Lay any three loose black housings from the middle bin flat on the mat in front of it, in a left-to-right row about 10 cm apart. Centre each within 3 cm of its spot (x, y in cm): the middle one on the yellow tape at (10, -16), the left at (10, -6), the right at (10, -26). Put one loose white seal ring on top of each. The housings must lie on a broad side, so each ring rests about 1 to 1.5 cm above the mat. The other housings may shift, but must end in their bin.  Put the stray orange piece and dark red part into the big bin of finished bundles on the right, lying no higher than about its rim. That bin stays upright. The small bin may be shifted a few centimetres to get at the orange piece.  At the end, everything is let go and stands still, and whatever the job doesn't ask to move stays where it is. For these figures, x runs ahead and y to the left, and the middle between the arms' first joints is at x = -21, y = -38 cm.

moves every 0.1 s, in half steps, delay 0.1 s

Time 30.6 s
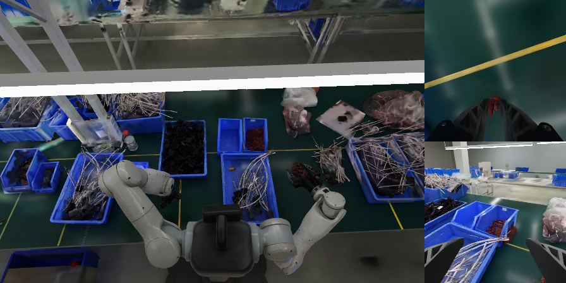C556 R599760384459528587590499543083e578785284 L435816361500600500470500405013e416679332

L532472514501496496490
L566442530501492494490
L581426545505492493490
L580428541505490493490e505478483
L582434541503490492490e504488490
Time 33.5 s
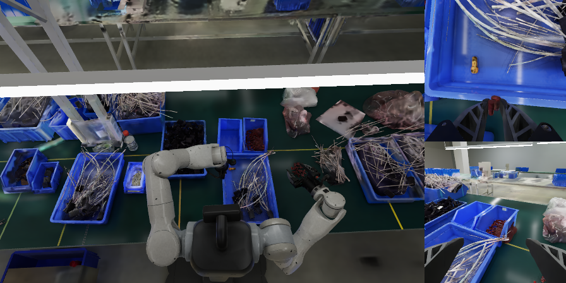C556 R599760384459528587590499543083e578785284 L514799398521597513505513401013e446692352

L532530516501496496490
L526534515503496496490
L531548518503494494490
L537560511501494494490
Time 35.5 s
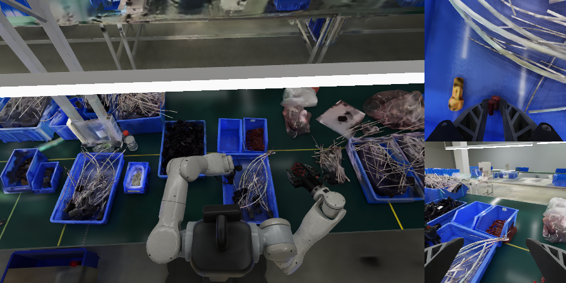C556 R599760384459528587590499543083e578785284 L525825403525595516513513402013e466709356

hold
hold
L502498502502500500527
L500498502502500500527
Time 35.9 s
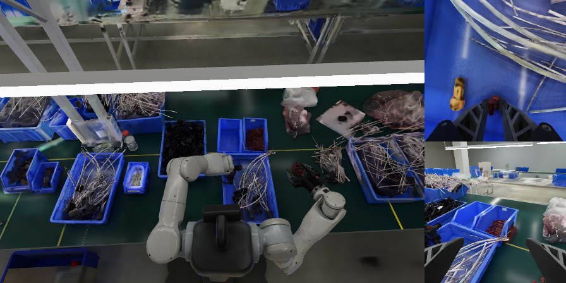C556 R599760384459528587590499543083e578785284 L525825403525595516513514402016e466709356

L500500500500500500521
hold
hold
hold
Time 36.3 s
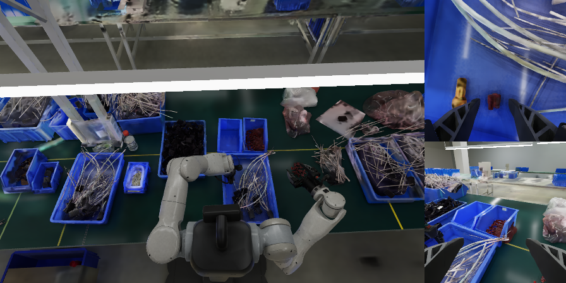C556 R599760384459528587590499543083e578785284 L526825403525595517513514402039e465707355

hold
L494468499500504502500
L490436500499506504500
L470404511501514508500
L452398508500524512500
L427408513499528516500
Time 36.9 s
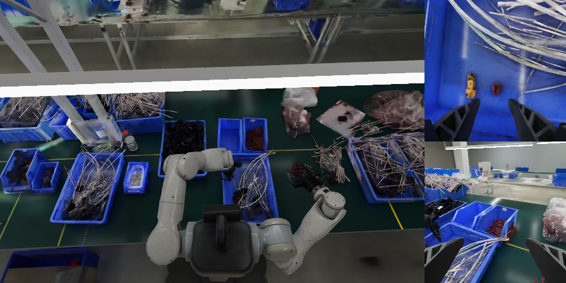C556 R599760384459528587590499543083e578785284 L522811403522597514504513401039e464698353

L410426513499530518500
L412462515500524514500
L420490514500518510500e464490498
L424506507498516510500e463500504
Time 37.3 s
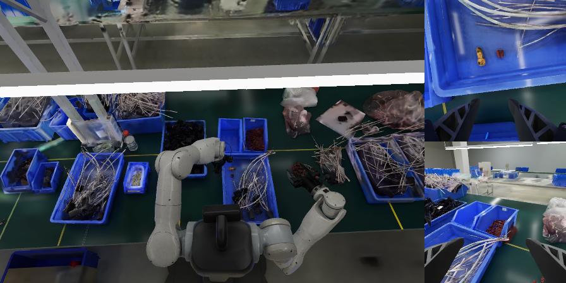C556 R599760384459528587590499543083e578785284 L505799406514599510483512402039e459687350

L453504504497510506500
L453506504497510506500
L437508509499514508500
L423508513500514510500
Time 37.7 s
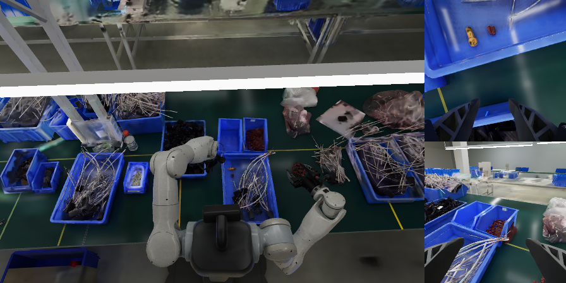C556 R599760384459528587590499543083e578785284 L493801407509599507472510404039e454687350

L450504507501510506500
L450504507499510506500
L437508509499514508500
L423508513500514510500e467510502
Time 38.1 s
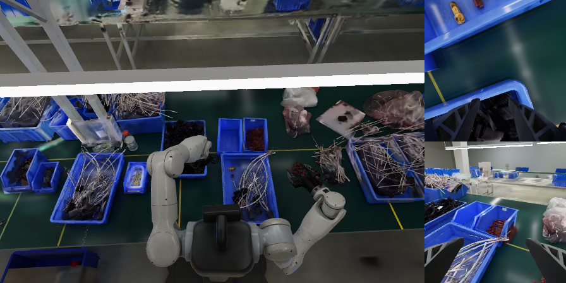C556 R599760384459528587590499543083e578785284 L482802409504600506463508408039e451687350

L448506507499510506500e471508501
L454506506497510504500
L439508510499514508500
L429510510500512510500
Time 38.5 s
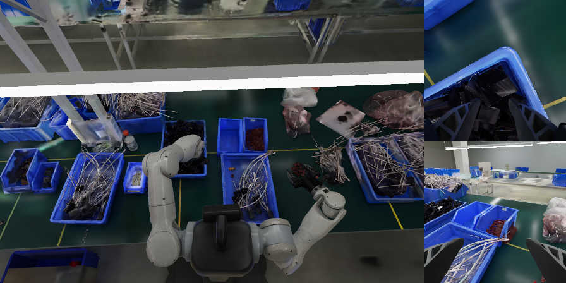C556 R599760384459528587590499543083e578785284 L470804411500600505453505412039e447688350

L448508507499510506500
L462512506499506504500
L468516507499504504500
L475516504500506502500
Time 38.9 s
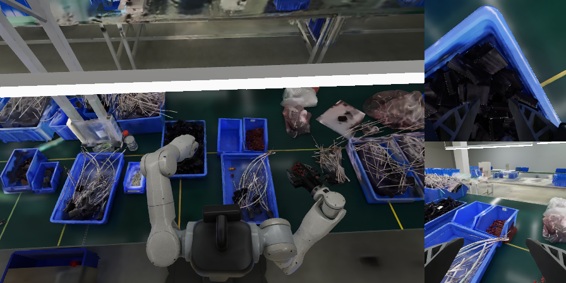C556 R599760384459528587590499543083e578785284 L460806412495600505447502415039e445689351

L477512504e483512503
L481510505500502502500
L487510504
L491506503500502502500
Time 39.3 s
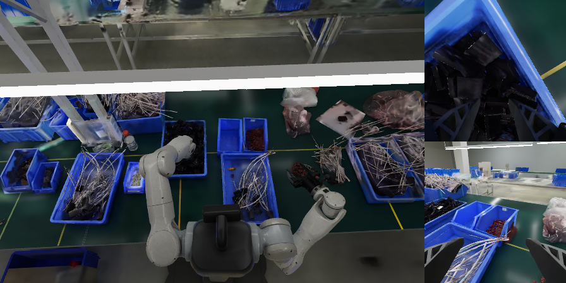C556 R599760384459528587590499543083e578785284 L456809412494600505445501417039e443692351

L491506503
L491506503502502500500
L489506502
L490506498500502502500
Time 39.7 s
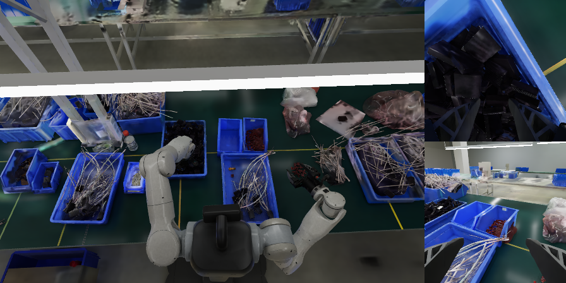C556 R599760384459528587590499543083e578785284 L454810413493600505444501417039e443693352

L494504499
hold
hold
hold
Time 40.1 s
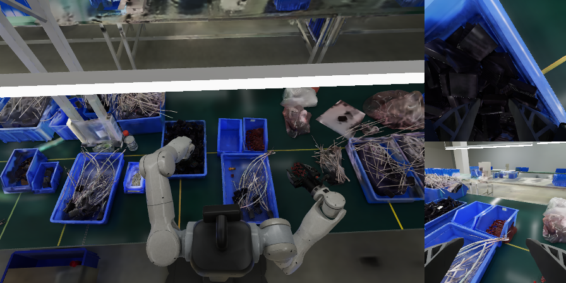C556 R599760384459528587590499543083e578785284 L453811413493600505443500418039e443693352

L498504502
L498508502
L498510500
L500510502
L500510502
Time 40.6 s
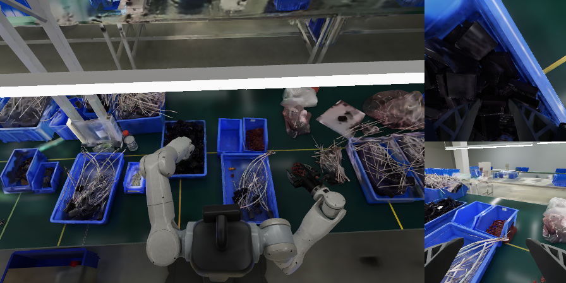C556 R599760384459528587590499543083e578785284 L453812413493600505443500418039e443694352

L500510500
L500510500
L500510500
L500510502
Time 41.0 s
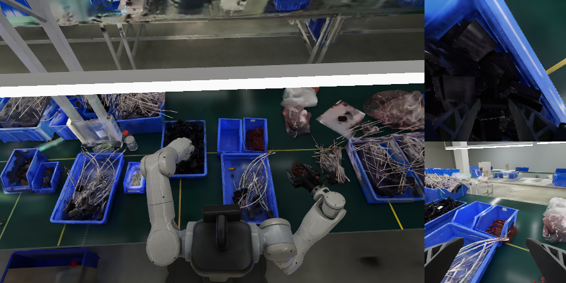C556 R599760384459528587590499543083e578785284 L453814413493600505443500418039e443695353

L500510502
L500510502
L500506502
hold
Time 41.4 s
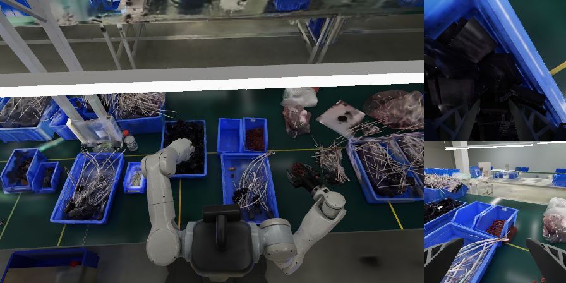C556 R599760384459528587590499543083e578785284 L453816413493600505443500418039e443697353

hold
hold
hold
L500500500500500500481
L500500500500500500481
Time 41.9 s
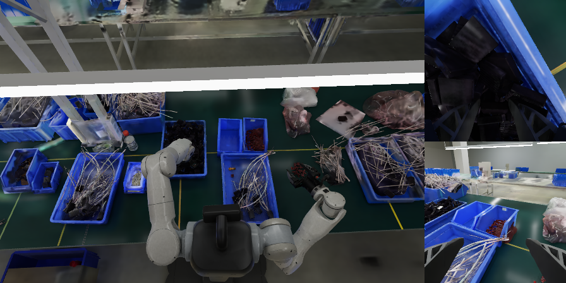C556 R599760384459528587590499543083e578785284 L453816413493600505443500418036e443697353

L500500500500500500487
L500500500500500500487
L500500500500500500487
L505494497
L512488492
L516482491
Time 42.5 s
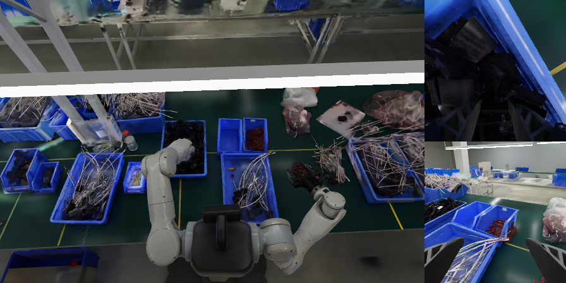C556 R599760384459528587590499543083e578785284 L453816413492600505443500418033e443696353

L518482489
L514474488
L514466490
L509440494
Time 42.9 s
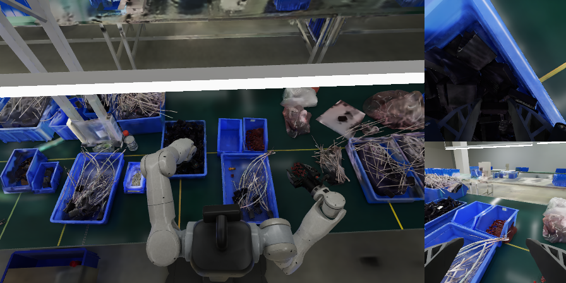C556 R599760384459528587590499543083e578785284 L456811411492600505443500418033e444692352

L507418493
L504442499
L504482499e487492494
L501502494e488502500
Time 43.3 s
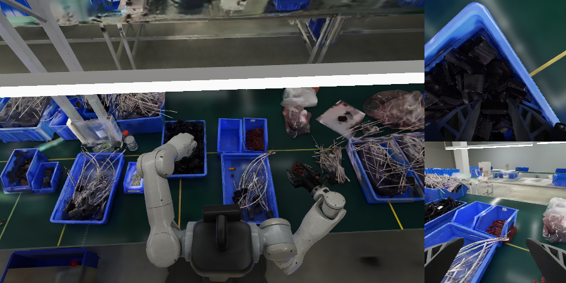C556 R599760384459528587590499543083e578785284 L457800411492600506443500418033e443685348

L503502496
L501500496
L501500496
hold
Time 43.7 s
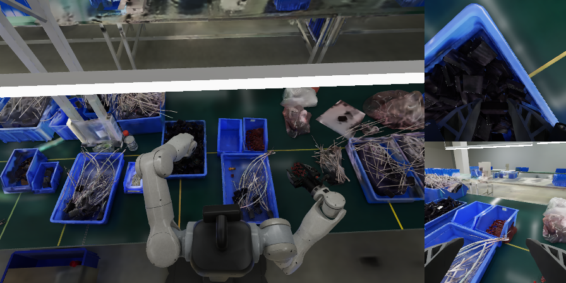C556 R599760384459528587590499543083e578785284 L457800410492600505443500418033e442685348

hold
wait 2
L508488475505502505490
L517476448508504510490
L524472433510506514490
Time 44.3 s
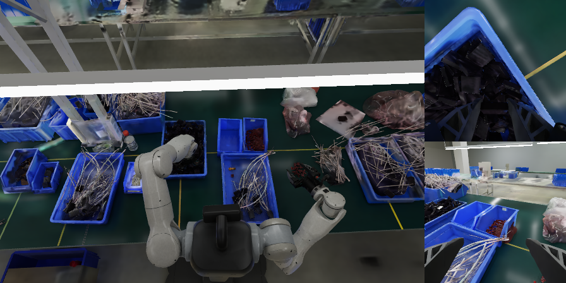C556 R599760384459528587590499543083e578785284 L458799407490599508443501418033e443682346

L524486431511508516490
L527500428511508516490
L523506427509506516490e515478484
L522522435510506514490e514496498
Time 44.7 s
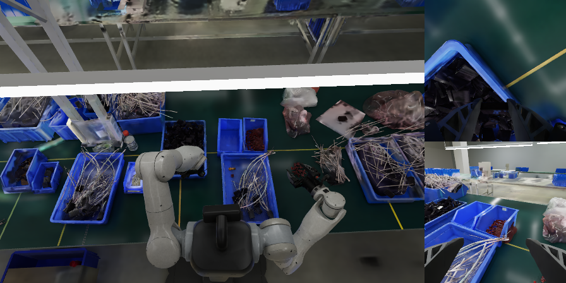C556 R599760384459528587590499543083e578785284 L462796394480596517440501420033e447673341

L521536441510506512490
L519544436508506514490
L519546438508506514490
L519548440508506514490
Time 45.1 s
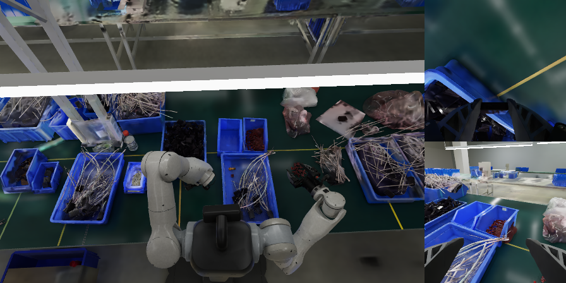C556 R599760384459528587590499543083e578785284 L466802382471592526437502422033e453675342

L519548440508506514490
L521546441510506514490
L521546441510506514490
L518542444506506513490
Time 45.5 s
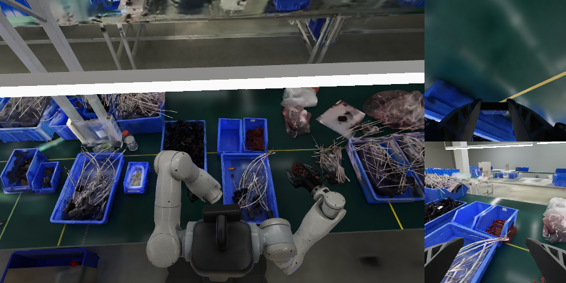C556 R599760384459528587590499543083e578785284 L470811371463587534435502424033e461683347

L513530462503504509490e552532507
L508528479503502505490e549524500
L503530494504502503490
L501532494502502502490
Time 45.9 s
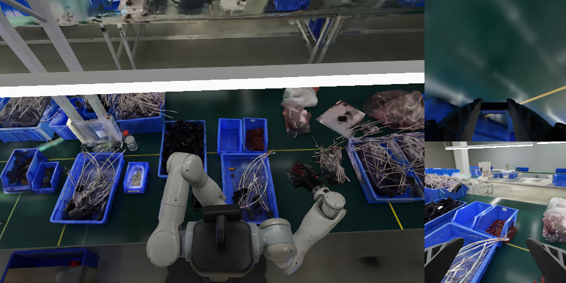C556 R599760384459528587590499543083e578785284 L472818364460584537433500426033e470691350

L501524494e535520498
L503520494502502502490e540512493
L502514500
L500514500
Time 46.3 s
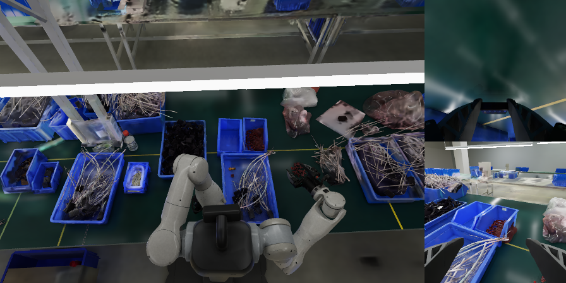C556 R599760384459528587590499543083e578785284 L473822363459583538432500427033e475695350

L500512498502500502490
L502510500e530508491
L502510498e532504489
L501508504
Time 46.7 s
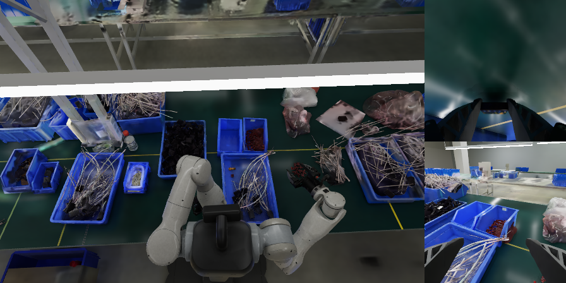C556 R599760384459528587590499543083e578785284 L473825362458583538432499426033e478697350

L500506502
L500504500
hold
hold
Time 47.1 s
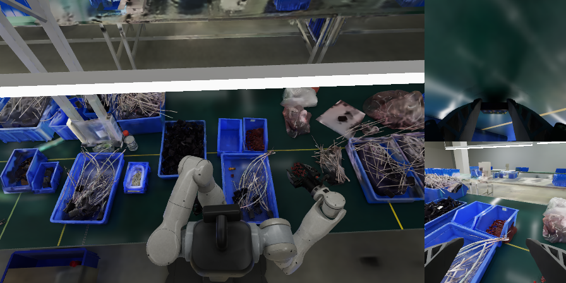C556 R599760384459528587590499543083e578785284 L473826362458583538432500427033e479698349

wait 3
L500500500502500500514
L500500500502500500507
hold
hold
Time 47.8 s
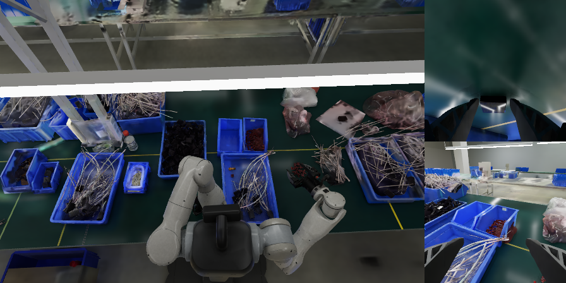C556 R599760384459528587590499543083e578785284 L473826362458582539432500427041e479698349

hold
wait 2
L496470510498496498500
L491440517497492495500
L477426549496480487500
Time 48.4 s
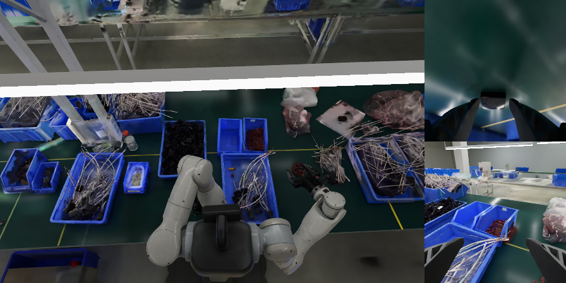C556 R599760384459528587590499543083e578785284 L473822363458583537433500425040e477694348

L466430565491472480500
L457430580492468478500
L457434582494466479500
L462450577493470481500e421470490
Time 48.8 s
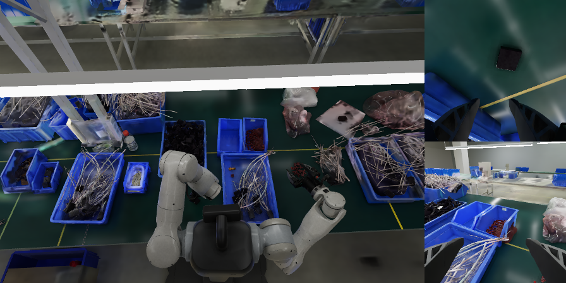C556 R599760384459528587590499543083e578785284 L466809375464591523449502414040e464678344

L465466571495474483500e429492498
L469476560495478485500
L469486562494478487500
L466494565495478485500
